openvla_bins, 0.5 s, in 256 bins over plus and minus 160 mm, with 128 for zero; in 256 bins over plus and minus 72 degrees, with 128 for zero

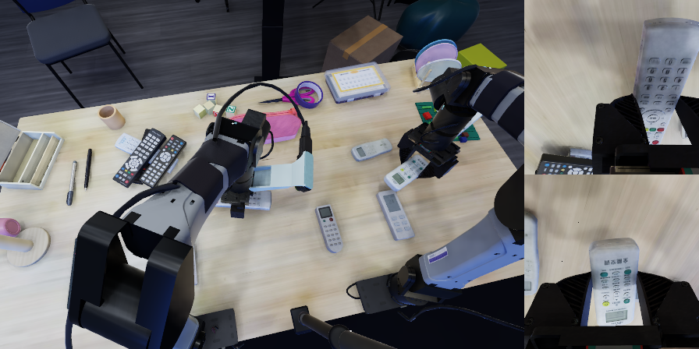R 406 -20 650, 10 53 84, 53 69 -50, 50. L -60 60 623, -9 44 90, -8 89 -44, 48. Camera 661, 0 -41 -91

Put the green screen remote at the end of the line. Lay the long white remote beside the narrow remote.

185 169 115 134 162 211 21 200 153 118 130 152 190 8
